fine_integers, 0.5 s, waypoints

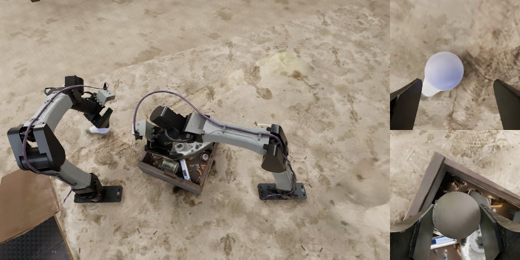R 141 129 194, -3 75 -67, 100 5 1, 51. L 326 410 105, 27 -30 -92, -72 -69 1, 86. Camera -157 -30 919, 46 0 -89, -1 -100 -1
14147,12949,19360,-16736,-17634,-7599,5123,32621,40997,10487,26805,-11444,5521,8630

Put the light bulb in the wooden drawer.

13487,14745,19923,-16284,-17874,-7291,2908,32901,43722,10246,27726,-10422,5137,8689
